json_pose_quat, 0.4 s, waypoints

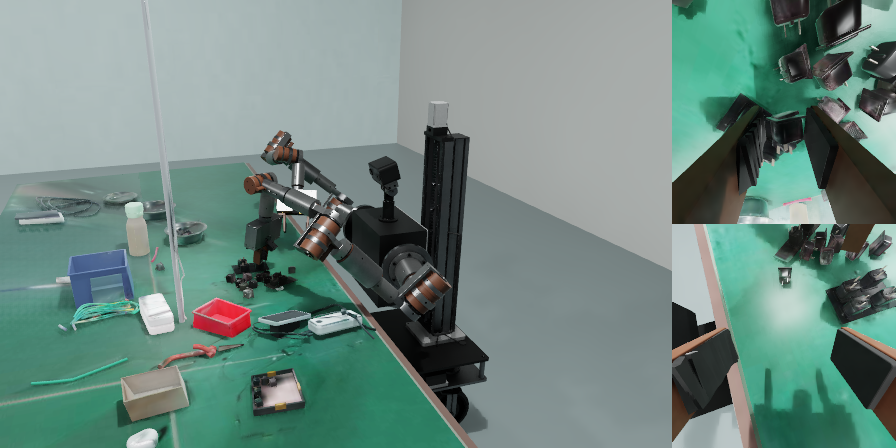R 398 -86 107, 20 55 -81, 95 -31 2, 72. L 556 44 67, 13 -13 -98, 73 68 1, 28. Base. Camera 870 1881 864, -28 -90 -34, -95 30 0
{"right": {"position": [0.398, -0.086, 0.107], "rotation": [0.175, -0.769, -0.560, -0.255], "gripper": 0.072}, "left": {"position": [0.556, 0.044, 0.067], "rotation": [0.083, 0.396, 0.914, -0.033], "gripper": 0.028}, "base": [0.000, 0.000, 0.000]}

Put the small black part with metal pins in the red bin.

{"left": {"position": [0.662, 0.149, 0.090], "rotation": [0.124, 0.412, 0.903, -0.007], "gripper": 0.024}, "base": [0.000, 0.000, -0.001]}
